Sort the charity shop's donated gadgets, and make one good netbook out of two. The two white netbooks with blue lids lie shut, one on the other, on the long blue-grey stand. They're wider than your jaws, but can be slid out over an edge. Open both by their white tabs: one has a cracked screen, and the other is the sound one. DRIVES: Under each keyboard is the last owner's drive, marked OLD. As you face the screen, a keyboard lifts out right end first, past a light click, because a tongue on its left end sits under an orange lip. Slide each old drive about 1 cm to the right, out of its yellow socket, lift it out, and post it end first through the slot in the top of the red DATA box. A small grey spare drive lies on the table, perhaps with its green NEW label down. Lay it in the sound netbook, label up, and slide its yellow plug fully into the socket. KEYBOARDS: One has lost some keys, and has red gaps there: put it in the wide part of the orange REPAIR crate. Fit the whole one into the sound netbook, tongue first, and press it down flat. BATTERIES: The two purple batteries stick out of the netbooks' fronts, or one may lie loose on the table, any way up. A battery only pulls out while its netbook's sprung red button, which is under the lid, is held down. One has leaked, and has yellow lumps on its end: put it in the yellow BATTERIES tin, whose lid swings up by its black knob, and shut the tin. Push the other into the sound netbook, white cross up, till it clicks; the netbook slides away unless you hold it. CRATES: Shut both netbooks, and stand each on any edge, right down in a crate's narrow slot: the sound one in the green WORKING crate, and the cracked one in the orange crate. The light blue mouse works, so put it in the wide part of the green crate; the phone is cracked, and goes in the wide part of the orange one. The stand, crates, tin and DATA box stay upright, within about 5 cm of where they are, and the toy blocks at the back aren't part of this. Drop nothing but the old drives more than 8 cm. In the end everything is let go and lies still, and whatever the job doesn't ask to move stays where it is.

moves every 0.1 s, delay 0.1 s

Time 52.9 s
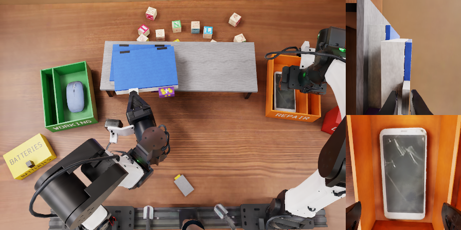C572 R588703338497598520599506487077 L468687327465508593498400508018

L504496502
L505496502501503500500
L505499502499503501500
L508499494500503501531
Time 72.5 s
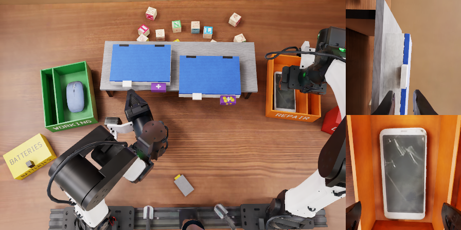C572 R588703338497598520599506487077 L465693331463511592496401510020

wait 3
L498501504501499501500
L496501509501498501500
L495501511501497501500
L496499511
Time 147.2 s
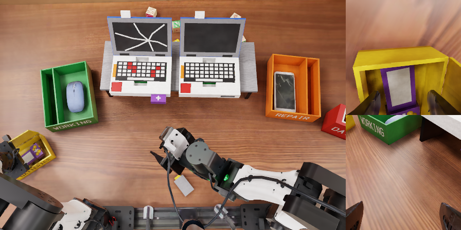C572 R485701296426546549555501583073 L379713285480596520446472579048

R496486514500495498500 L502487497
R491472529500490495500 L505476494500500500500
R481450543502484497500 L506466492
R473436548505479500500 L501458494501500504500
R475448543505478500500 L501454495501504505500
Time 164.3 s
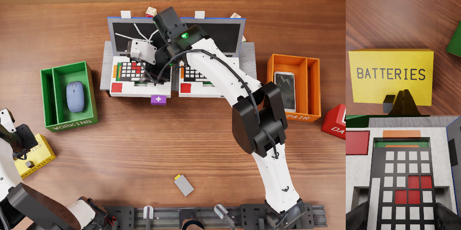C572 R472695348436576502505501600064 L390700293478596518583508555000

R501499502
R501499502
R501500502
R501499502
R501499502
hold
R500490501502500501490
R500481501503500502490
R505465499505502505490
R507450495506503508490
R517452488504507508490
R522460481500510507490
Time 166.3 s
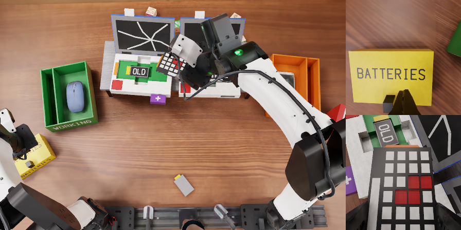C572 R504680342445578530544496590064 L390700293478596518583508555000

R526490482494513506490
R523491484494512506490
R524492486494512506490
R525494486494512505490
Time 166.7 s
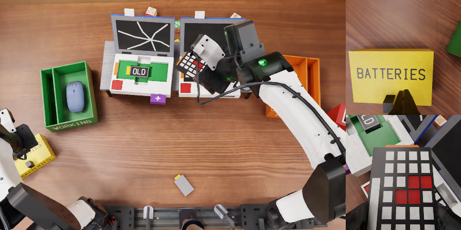C572 R517677340452579538559498580064 L390700293478596518583508555000

R525497486493511505490
R526497488493512505490
R526498489494512505490
R524499490494511505490
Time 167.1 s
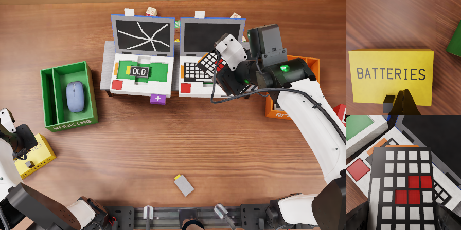C572 R531676338460581544573499568064 L390700293478596518583508555000

R524499490494511505490
R526499491494512506490
R524499491495511506490
R524501493495512506490
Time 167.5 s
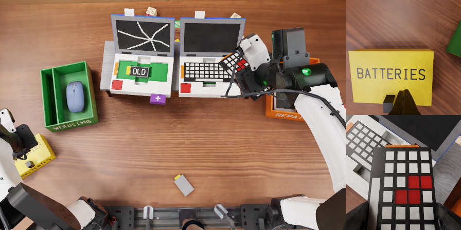C572 R545676337469583547584501554064 L390700293478596518583508555000

R524503494495512506490
R522504494495511506490
R521509497495511506490
R520513500495512505490
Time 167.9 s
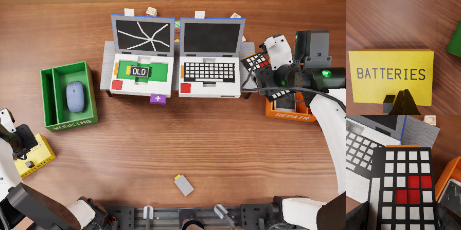C572 R559677337479584550593502537064 L390700293478596518583508555000

R516514501495511506490
R515519506495511506490
R516526510495512506490
R515530510494512506490
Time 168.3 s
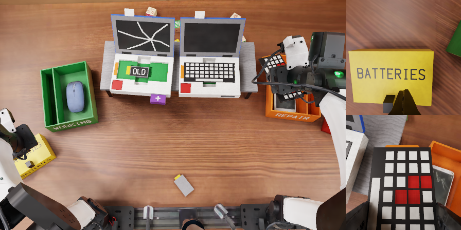C572 R570680338488585551598501521064 L390700293478596518583508555000

R515533508494512506490
R515531510495512506490
R513530509495512506490
R504524506495508506490
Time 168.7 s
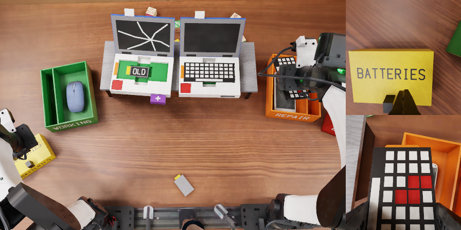C572 R580688341497587549600501504064 L390700293478596518583508555000

R501521506496506506490
R499519507497505506490
R500519508497504506490
R498518507497503506490
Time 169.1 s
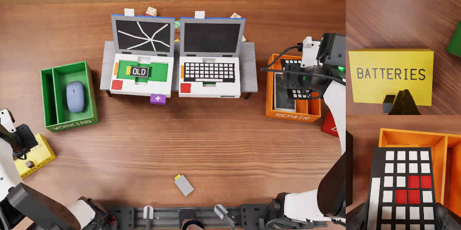C572 R586693342502589546600501494064 L390700293478596518583508555000

R496514508499502506490
R494511508500502506490
R493511508499501507490
R492512507499501507490
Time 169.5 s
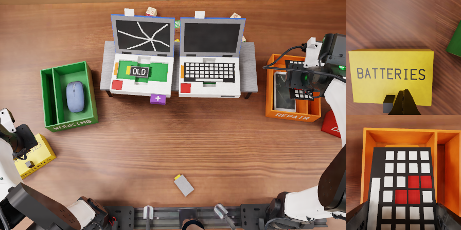C572 R589696343506589545599500488064 L390700293478596518583508555000

R492512508499501507490
R491509509500500506490
R489508508500499506490
R487506508500498506490
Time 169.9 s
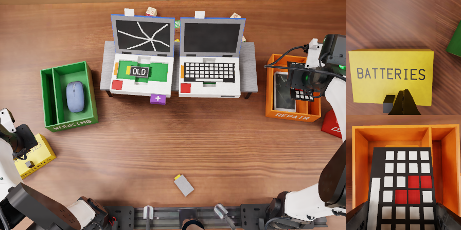C572 R591698343507590544599500484064 L390700293478596518583508555000

R487505508500497506490
R486505508500497506490
R486504508501497506490
R487501508501497506490
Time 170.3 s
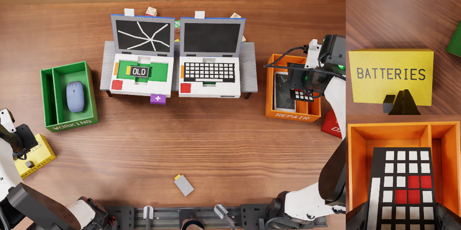C572 R591699343507590542599500483064 L390700293478596518583508555000

R488498507502497505490
R491497506502497504490
R494497504502498502490
R497497503
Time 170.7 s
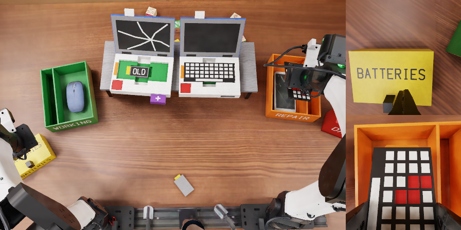C572 R590700344503590543599505484064 L390700293478596518583508555000

R498498502
R499499501
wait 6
R499510503500499498490
R497519506500498496490
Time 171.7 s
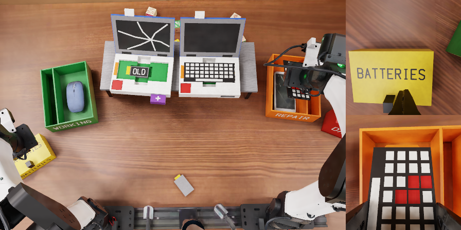C572 R589699345502589545599505485064 L390700293478596518583508555000

R497522502498499497490
R499529493494500498490
R501530489494501498490
R501531489494501498490
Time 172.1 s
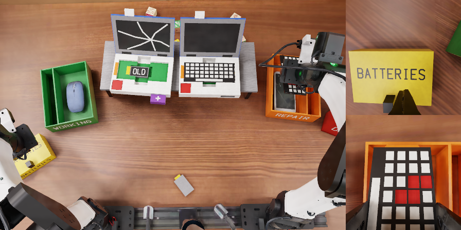C572 R588702350502587549599504487064 L390700293478596518583508555000

R500526487494501499490
R501524487495501499490
R502522488495501499490
R501523487495501499490
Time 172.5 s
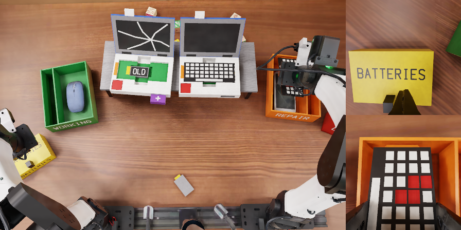C572 R587706350503587548599504487064 L390700293478596518583508555000

R501524487494501499490
R501524486494501499490
R501523487495501499490
R501521486495500499490
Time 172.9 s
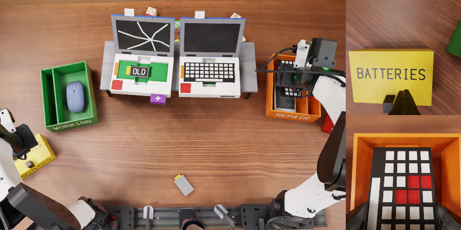C572 R588708350503588548599504487064 L390700293478596518583508555000

R501518486495500499490
R501515487495501499490
R501514487495501499490
R501514487495501499490
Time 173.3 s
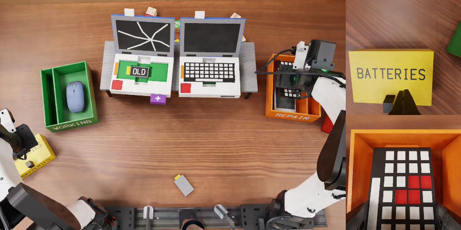C572 R588710350503588548599503487064 L390700293478596518583508555000

R501514487495501499490
R501512490496500499490
R501507494
R501503497
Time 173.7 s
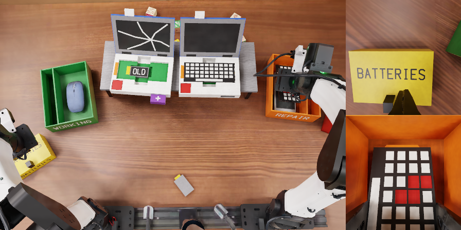C572 R588713347504589545599503487064 L390700293478596518583508555000

hold
hold
R500501499499500500514
R500500499500500500509
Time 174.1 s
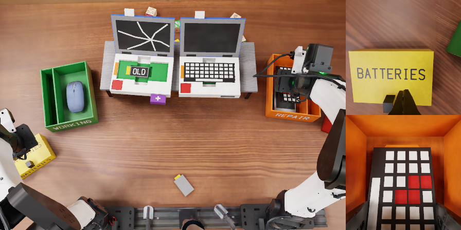C572 R588713347504589545599502487064 L390700293478596518583508555000

R500500500500500500507
hold
hold
hold
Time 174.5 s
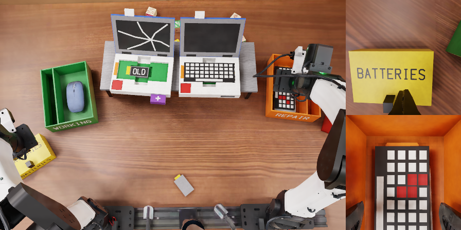C572 R588713347504589545599502487072 L390700293478596518583508555000

hold
R500486499
R499471499
R493453497502496500500
R489432503509491500500
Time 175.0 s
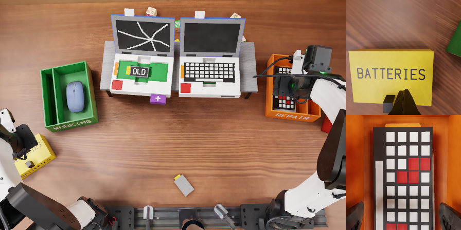C572 R587714342503593537599502487072 L390700293478596518583508555000

R480420501513485500500
R472420495513481502500
R465423489511478503500
R463425488511476503500
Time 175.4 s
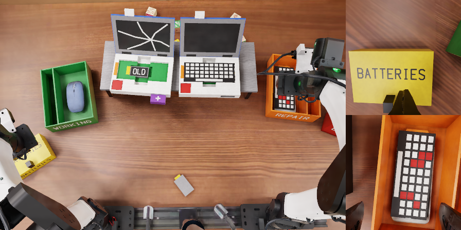C572 R582695337498592539600503499072 L390700293478596518583508555000

R462425488512476503500
R462425486512476504500
R458427485512475504500
R455430485512474505500
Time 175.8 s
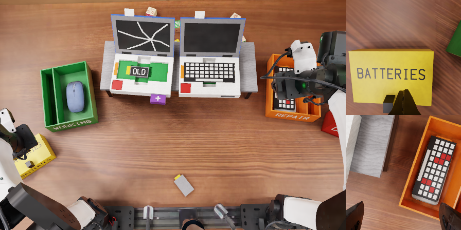C572 R571677329486590540597505522072 L390700293478596518583508555000

R452444490511476505478
R451458495511479505478
R451468496509482505490
R466475496507488504500
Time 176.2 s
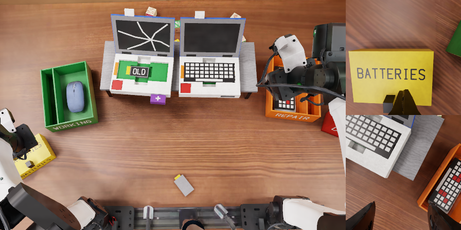C572 R557664326474587541589505545051 L390700293478596518583508555000

R467477498507489504500
R462480500507489504500
R454481501507487505500
R466481503506491505500
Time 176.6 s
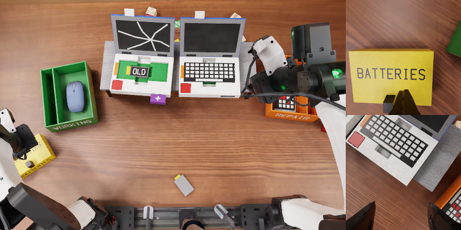C572 R545662325467586539582505557051 L390700293478596518583508555000

R466484504505492505500
R461485505505491505500
R453486505505489506500
R466486504504493506500
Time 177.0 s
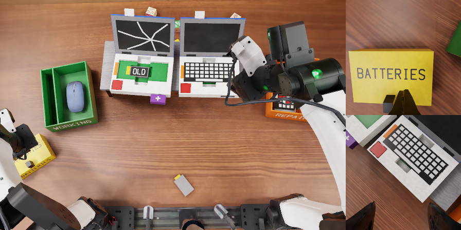C572 R533662325461584537574504568051 L390700293478596518583508555000

R467488505504493506500
R462489507504491506500
R453491507504489506500
R465490505503492506500
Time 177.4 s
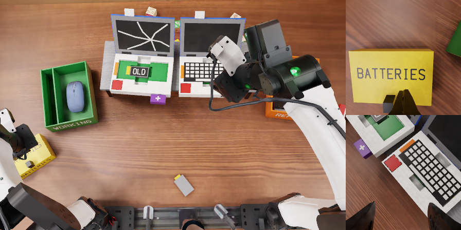C572 R522662326456583535566503575051 L390700293478596518583508555000

R467493508503491506500
R464495513504490507500
R457501515505487507500
R467500509503489506500
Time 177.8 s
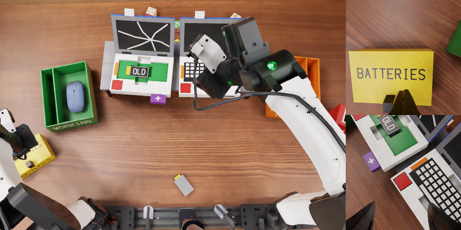C572 R512665330451581533559503581051 L390700293478596518583508555000

R469500510503488506500
R466499514505487507500
R460504517505485507500
R469501510503488506500
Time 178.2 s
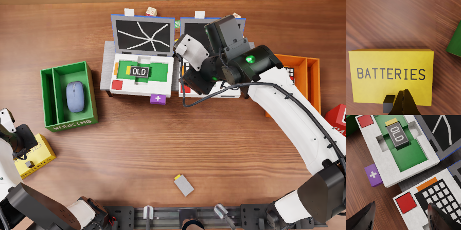C572 R503671334446579529550503587051 L390700293478596518583508555000

R469501511504488506500
R465499515505487507500
R459503518506485508500
R468502511504488506500
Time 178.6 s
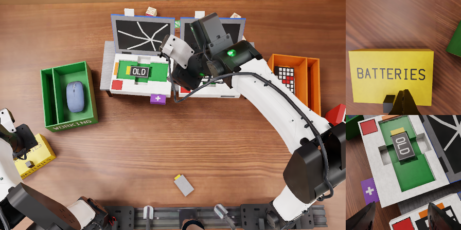C572 R494677339442578524540502592051 L390700293478596518583508555000

R469502510503487506500
R465499514505486507500
R461502517505485508500
R468503511503487506500
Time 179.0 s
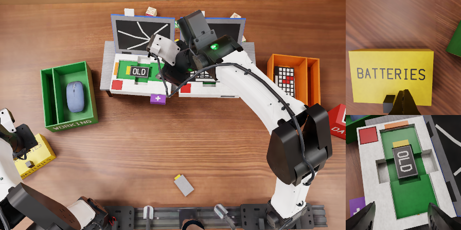C572 R486683344438576519529501596051 L390700293478596518583508555000

R472500508503489506500
R474495508504490507500
R475493508504490507500
R477495507503491506500
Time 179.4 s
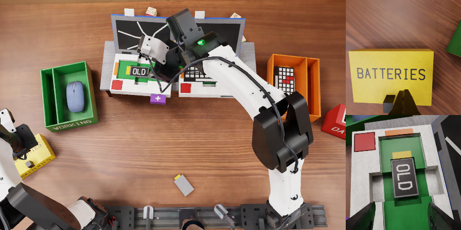C572 R479688347435575514521500598051 L390700293478596518583508555000

R479495506503492506500
R482493504502493505500
R483492503502494505500
R484492503502494505500
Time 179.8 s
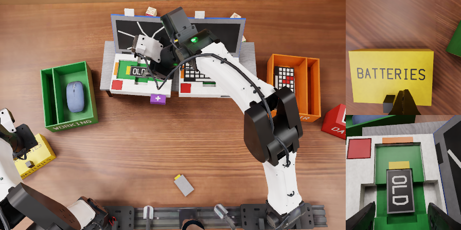C572 R475690349433573512515498599051 L390700293478596518583508555000

R485494502501495505500
R485495502500495504500
R487493501500495504500
R489491500500496504500
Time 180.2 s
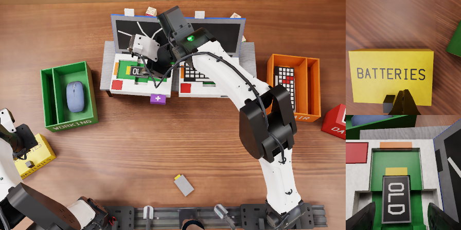C572 R473691351432573511512497599051 L390700293478596518583508555000

R491490498500497504500
R492489498500497504500
R492490498500497504500
R492490498500497504500
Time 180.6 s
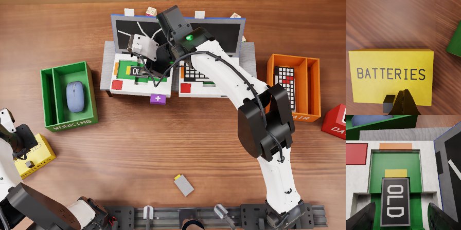C572 R472691351432572510511497599051 L390700293478596518583508555000

R493492498500498503500
R496496498
R498499499
hold
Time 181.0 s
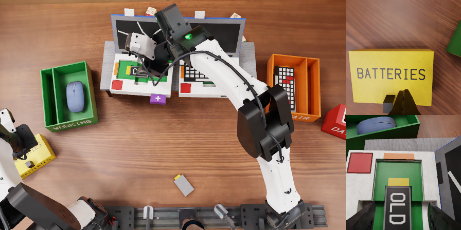C572 R470689350429570509509497600051 L390700293478596518583508555000

hold
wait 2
R500506500499500500500
R500512500498499499500
R500512500
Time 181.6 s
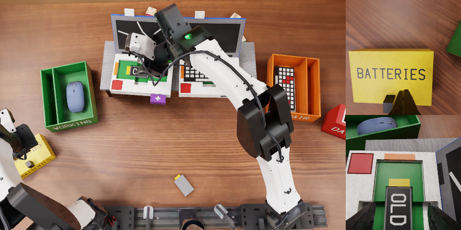C572 R470689350429570508509498600051 L390700293478596518583508555000

R500513500
R500510499499499500500
R500509499
R500509499
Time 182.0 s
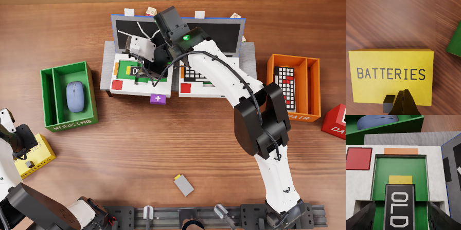C572 R470693350430571506508500600051 L390700293478596518583508555000

R500512499499499499500
R500514498498499499500
R500515498
R500513498498498499500
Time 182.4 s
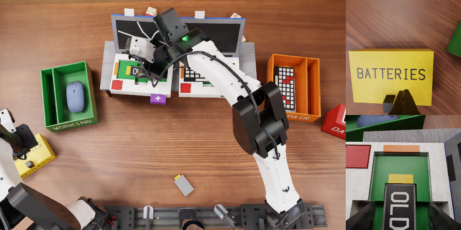C572 R470695350430571505508501600051 L390700293478596518583508555000

R500509499
R500506499
R501503500
R501503500
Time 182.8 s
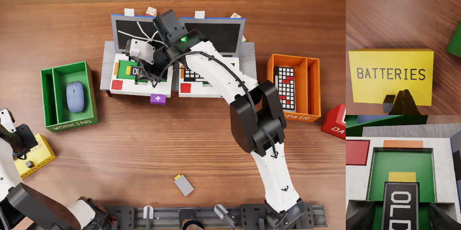C572 R469697350430572503507502600051 L390700293478596518583508555000

R501503500
R501503500
R501503500
R501502500
R501502500
R501502500
R501502500
R501502500
R501502500
R501502500
R501502500
R501502500
R501502500
R501502500
R501502500
R501502500
R501502500
R501502499
R500502499
R501502499
R501502500
R501502500
R503503500500501498500
R505503500500501497500
R505503500500501497500
R504502501500501497500
R504503501500501497500
R503502501
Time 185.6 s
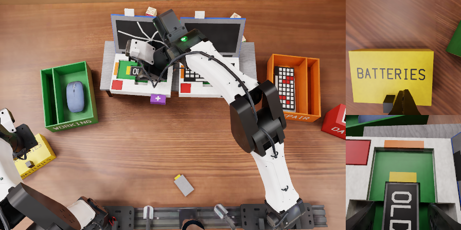C572 R469697350430572502506502600051 L390700293478596518583508555000

R503502502
R503502502
R503502503
R502502503
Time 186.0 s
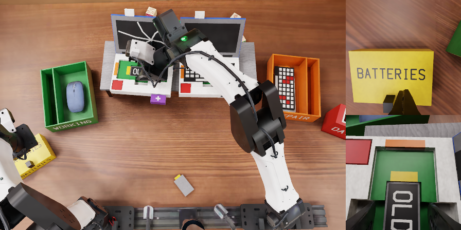C572 R470697349431572502506503600050 L390700293478596518583508555000

R502502502
R502501502
R502502502
R501502502
R501501502
R501501502501501499460
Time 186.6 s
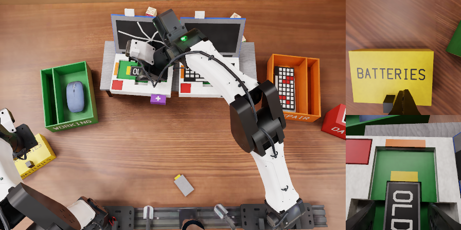C572 R470697349431572502506503600050 L390700293478596518583508555000

R501501502501501499460
R501501500500500500467
R500501500500500500467
R500501499500500500467
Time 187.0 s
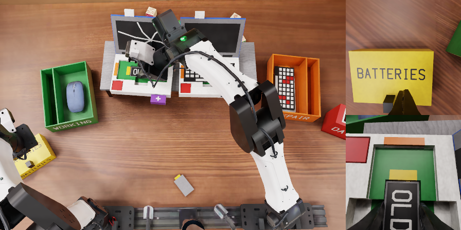C572 R470698349432573502506502600034 L390700293478596518583508555000

R502498499499500496490
R505495498498499492490
R505492500499499486490
R504491502500499483490
